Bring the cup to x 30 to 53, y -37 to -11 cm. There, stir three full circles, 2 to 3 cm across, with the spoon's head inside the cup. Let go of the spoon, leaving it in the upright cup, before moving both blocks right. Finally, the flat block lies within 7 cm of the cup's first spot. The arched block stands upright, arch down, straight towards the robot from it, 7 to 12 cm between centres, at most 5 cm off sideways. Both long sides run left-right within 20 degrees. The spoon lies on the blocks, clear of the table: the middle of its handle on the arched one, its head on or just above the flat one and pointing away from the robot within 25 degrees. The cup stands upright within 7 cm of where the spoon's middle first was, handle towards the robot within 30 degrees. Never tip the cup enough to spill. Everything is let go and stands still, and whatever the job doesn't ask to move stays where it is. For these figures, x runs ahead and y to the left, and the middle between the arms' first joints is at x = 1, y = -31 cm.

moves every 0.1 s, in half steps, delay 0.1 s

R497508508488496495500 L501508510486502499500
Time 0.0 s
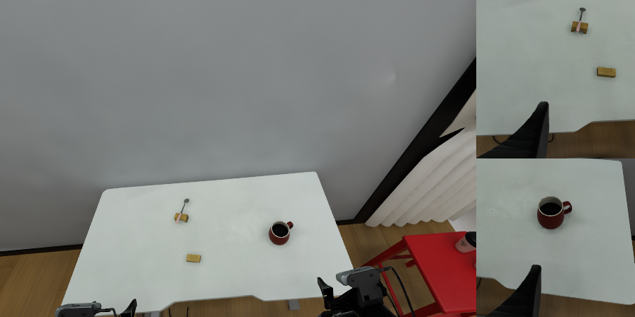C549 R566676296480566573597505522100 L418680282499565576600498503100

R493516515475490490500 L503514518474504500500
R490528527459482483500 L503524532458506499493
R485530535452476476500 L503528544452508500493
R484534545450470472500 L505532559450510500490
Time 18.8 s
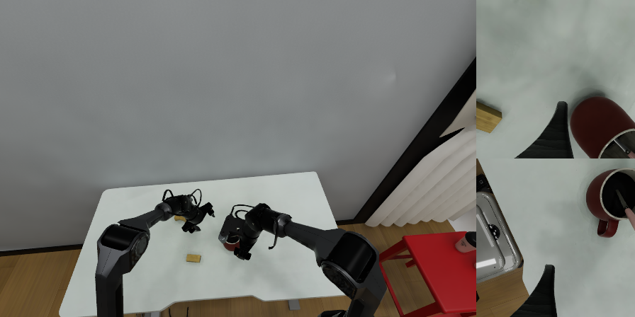C549 R500711331480598501529505596077 L463733366527595518578468553075

R360594517500480498487 L380538549536578549505
R362596517502482502484 L370546550530576551500
R360594515504482504490 L362552549526576552500
R362594515507484509495 L382546543519558544500
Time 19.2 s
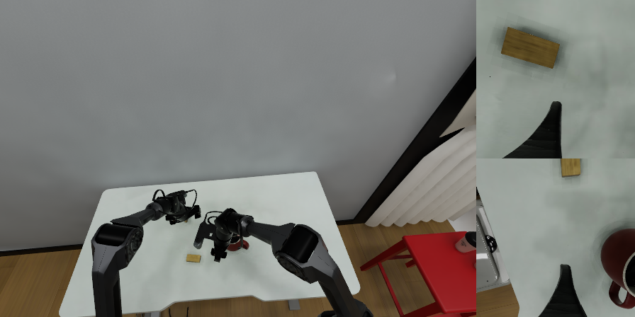C549 R478728334481598498519505598055 L444738373513595529598484508082

R363592513509486511500 L405536537514542531500
R389574509507488511500 L446522526509522517500
R413556507507492509500 L475510518505512508500
R452530504504494506500 L491506511504504504500
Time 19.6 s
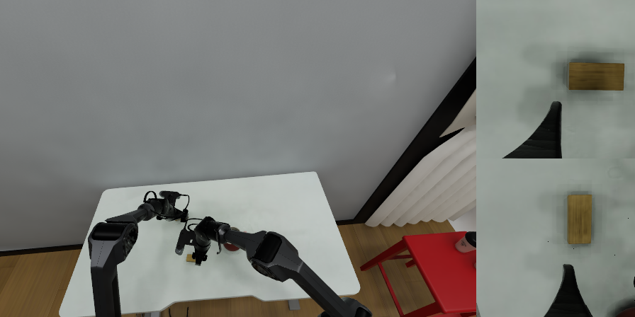C549 R458743337476597501511502599053 L430744377505594532599500486082

R476512500 L495504510
R492504499 L495504508
R492502497 L497504508
R494502498 L498504506
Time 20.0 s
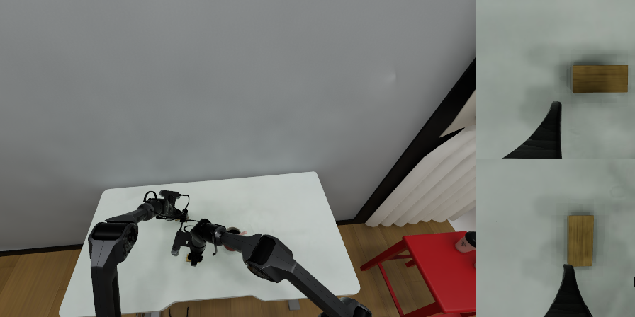C549 R454745337474597502510501599053 L429744378504594533599501484082

R494502496 L498502504
R498502496
hold
hold
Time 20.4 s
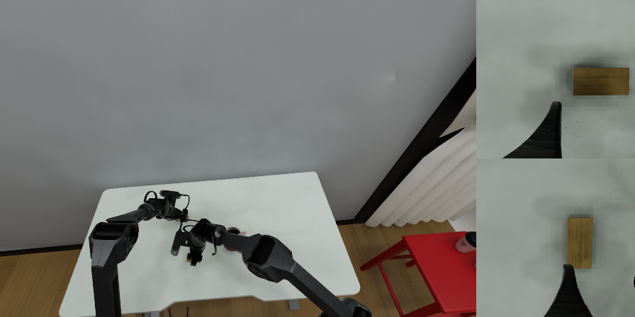C549 R453746337474597502510501600053 L429744378504594534599501484082

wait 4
R490526497 L503526510
R482552495 L506552523502500500500
R478570494 L506570529
R478574496 L506576529500500500500
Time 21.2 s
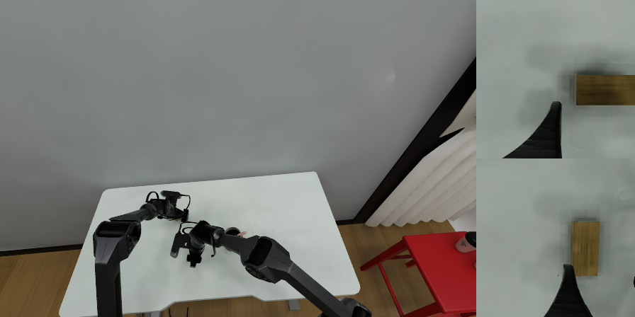C549 R452751336475597501508501600053 L429749380504594534599502485082

R482554503 L506558523
R485532507 L505538516
R487512509 L503516508
R491502507 L504504504
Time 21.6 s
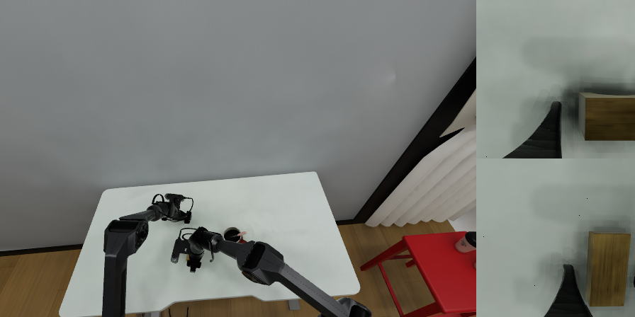C549 R450760336476597500508502600053 L430759383504594534599501485082

R494498506
R496500504 L502500502
R498500504502502502489 L502500502500502500491
R498500504502502500489 L502500502500502500491
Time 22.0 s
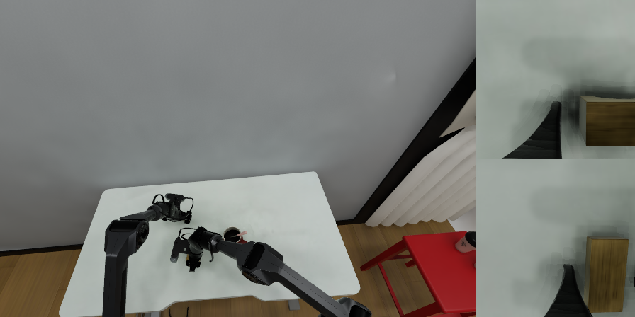C549 R449760336475597500508502600050 L430760384504594534599501485080

R498502504502502500467 L502500500500502500467
R500502502502500500472 L502502498498500500472
R500502502502500500485 L502502498498500500485
R500500502502498500488 L502502498498500500488
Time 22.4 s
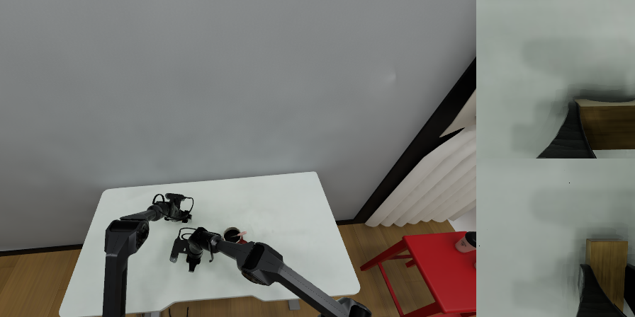C549 R449760336474597501509501600027 L430760384504594534599502485058

R502502500500498500488 L500502498498500500488
R502502500500500500489 L502502496498500500488
L500502496
hold
hold
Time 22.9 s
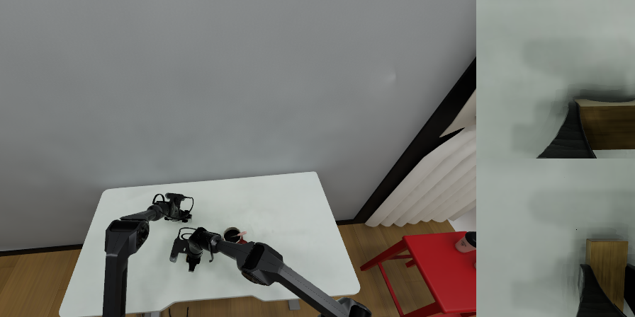C549 R448760336474596502509501600027 L430760385504594534599502485058

hold
R504478498500498500490
R506454498500496502490
R522420496500490502490
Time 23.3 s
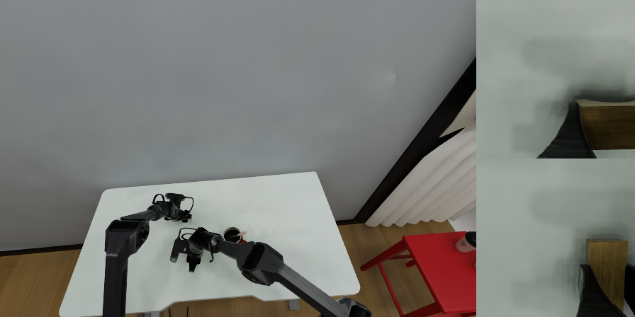C549 R449760336475597501509501600027 L430760384504594534599502484058

R536390497502486504490
R573394492500484502490
R603412490496486500490
R635444491492486495490
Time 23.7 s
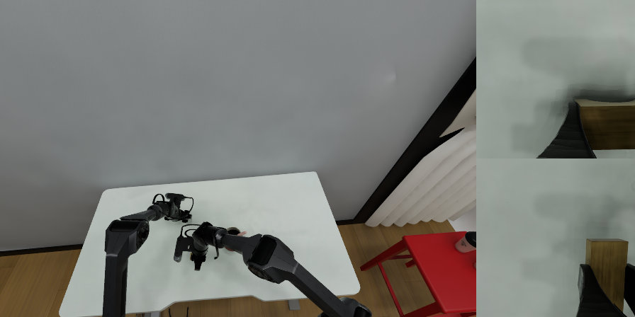C549 R458745333475597498500502600027 L430760384504594534599502485058

R651466490491486493490
R659482496492490495490
R660488501492492499490
R660494511494498502490
